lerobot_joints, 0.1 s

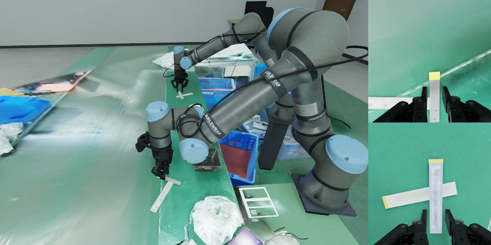R joints -99 -131 -80 -59 88 239, 685 -525 28, 0 0 -100, 93 37 0, 33. L joints -77 -118 -103 -50 91 27, 608 293 28, 0 0 -100, -24 -97 0, 28. Camera 443 797 642, 13 -82 -56, -99 -15 -1
{"right_j1.pos": -98.8, "right_j2.pos": -131.1, "right_j3.pos": -80.4, "right_j4.pos": -58.6, "right_j5.pos": 88.5, "right_j6.pos": 239.1, "right_grip.pos": 38, "left_j1.pos": -76.7, "left_j2.pos": -118.1, "left_j3.pos": -102.7, "left_j4.pos": -50.0, "left_j5.pos": 91.2, "left_j6.pos": 27.4, "left_grip.pos": 32}

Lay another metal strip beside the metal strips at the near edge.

{"right_j1.pos": -98.8, "right_j2.pos": -132.3, "right_j3.pos": -80.4, "right_j4.pos": -57.3, "right_j5.pos": 88.5, "right_j6.pos": 239.1, "right_grip.pos": 39, "left_j1.pos": -77.1, "left_j2.pos": -119.6, "left_j3.pos": -102.6, "left_j4.pos": -49.0, "left_j5.pos": 91.9, "left_j6.pos": 27.1, "left_grip.pos": 32}
